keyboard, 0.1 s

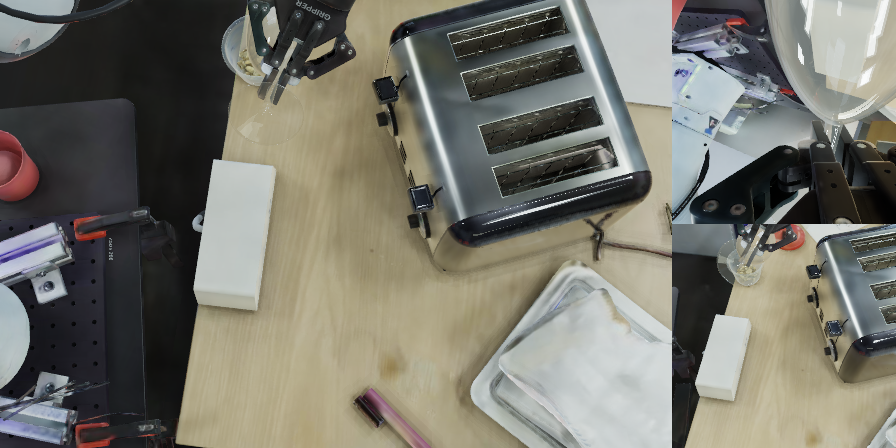R -71 943 392, -45 53 -71, 88 38 -28, 10. Camera 1153, 0 97 24, 100 0 0

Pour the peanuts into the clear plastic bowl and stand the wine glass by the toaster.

> d3 s11 i4 e1 l1 x10
